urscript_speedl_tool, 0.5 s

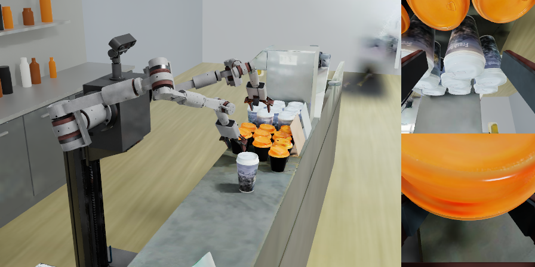R 163 771 1918, 32 81 49, 84 -1 -54, 65. L 293 664 2148, 23 81 54, -92 1 38, 76. Camera 837, 0 34 94, 100 0 0

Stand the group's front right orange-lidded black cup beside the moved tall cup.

speedl(in_tool([-0.021, 0.003, -0.021, 0.01, 0.00, 0.00]), a=5) # right
rq_move(53) # right
speedl(in_tool([0.000, 0.000, 0.000, 0.00, 0.00, 0.00]), a=5) # left
rq_move(0) # left
